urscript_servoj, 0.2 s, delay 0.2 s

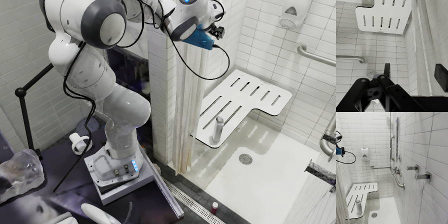R joints 27 -25 -8 -152 18 170 -27, 514 170 813, 60 33 -73, -46 89 2, 63. Camera -172 -637 1370, 36 62 -70, 86 -50 0
servoj([0.4742, -0.4292, -0.1434, -2.6498, 0.3212, 2.9624, -0.4633])
rq_move(64)

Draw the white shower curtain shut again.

servoj([0.5813, -0.3161, -0.1786, -2.5498, 0.3916, 3.0311, -0.5252])
